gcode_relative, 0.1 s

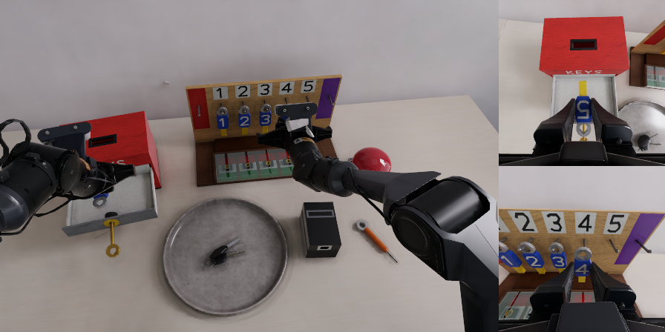R 582 -134 118, 94 1 -35, 1 -100 -1, 27. L 422 269 155, 49 7 -87, 15 -99 0, 27. Camera 14 24 698, 61 -7 -79, -12 -99 0

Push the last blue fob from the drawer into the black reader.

T1 G91 G1 X-0.1 Y-0.9 Z-0.1 A0.0 B0.0 C0.0 S0.0
T2 G91 G1 X0.0 Y0.0 Z0.0 A0.0 B0.0 C0.0 S0.0
